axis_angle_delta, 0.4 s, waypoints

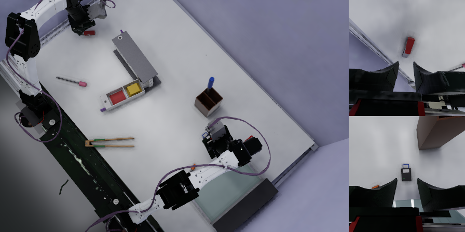R 452 -295 61, 9 71 -70, 99 -11 0, 58. L 351 467 46, 10 -7 -99, -41 -91 3, 41. Camera 199 -348 1356, 15 18 -97, 75 -66 0

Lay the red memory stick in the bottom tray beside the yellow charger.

right position: 0.0 0.0 0.0; gripper: 5.8
left position: 0.9 -0.9 1.3; rotation: -0.37 -0.80 -0.48 16.6; gripper: 4.2
